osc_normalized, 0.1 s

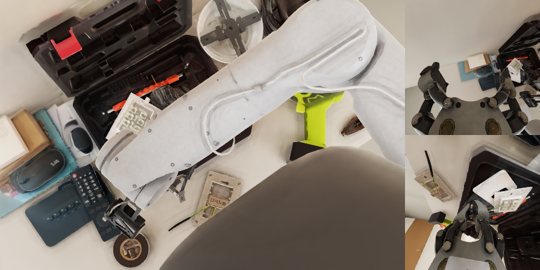R 323 22 94, 4 -12 -99, 95 31 0, 5. L 458 350 343, 79 -21 -58, -25 -97 1, 121. Camera 193 18 1012, 16 -10 -98, -54 -84 0

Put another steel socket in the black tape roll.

[-0.086, 0.142, -0.003, 0.038, 0.004, -0.011, 1.00, 0.000, 0.000, 0.000, 0.000, 0.000, 0.000, -1.00]
